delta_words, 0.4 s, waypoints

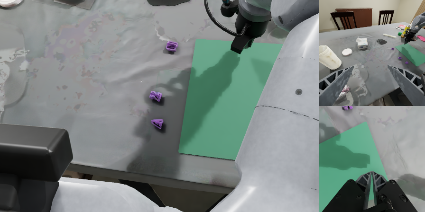R 67 820 460, -9 100 0, 52 5 85, 0. L -540 561 308, 41 59 69, 87 -1 -50, 82. Camera 858, -16 92 36, 99 17 0

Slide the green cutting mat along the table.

R left 63 down 15 away 55 tipaway 12 ccw 22 tipright 9 L open 1
